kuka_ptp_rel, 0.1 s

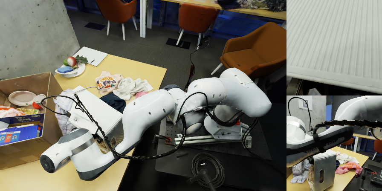R joints 30 71 7 -36 -44 74 -39, 659 215 214, -6 -75 -66, -97 20 -15, 86. Camera 344 528 980, 13 -59 -79, -98 -22 0

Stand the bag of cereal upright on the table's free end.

PTP_REL {A1 0.50, A2 -0.52, A3 -1.85, A4 -0.80, A5 1.85, A6 0.60, A7 -0.05}
GRIP(44.9)
